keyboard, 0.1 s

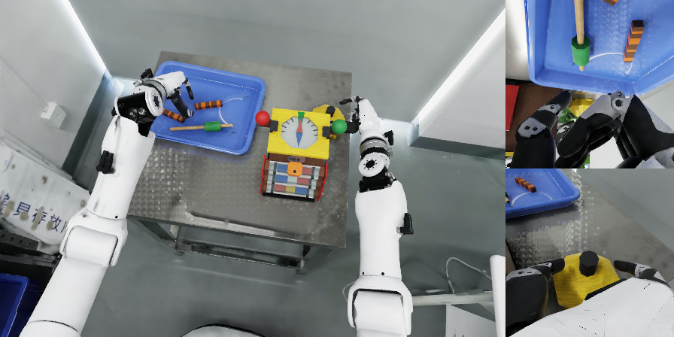R 215 723 484, -63 49 60, 65 -8 75, 54, tips -5 95 216, -4 168 206, -15 117 145, -33 120 143, -51 125 142. L -158 691 485, 70 71 7, -10 0 100, 36, tips 86 97 177, 88 163 182, 74 120 126, 90 120 117, 107 125 111. Camera 799, 0 91 41, 100 0 0

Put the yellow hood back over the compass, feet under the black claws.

R> a1 q1 l2 x1 L> z4
